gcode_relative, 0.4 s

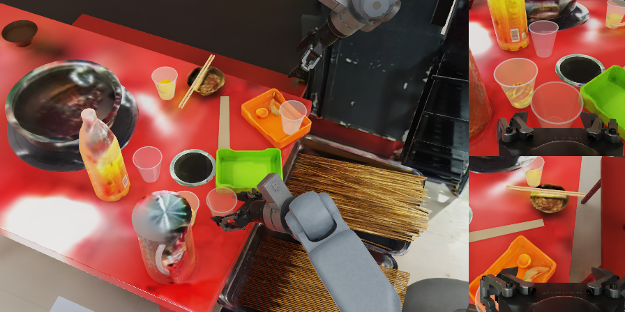R 614 -345 148, 56 5 -83, 9 -100 0, 102. L 650 78 52, 72 -26 -65, -35 -94 0, 76. Camera 390 751 1154, 20 -59 -78, -94 -34 1

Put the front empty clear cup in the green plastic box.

T1 G91 G1 X0.0 Y0.0 Z0.0 A0.0 B0.0 C0.0 S102.8
T2 G91 G1 X2.2 Y-1.5 Z-1.9 A-0.2 B0.0 C0.1 S67.6
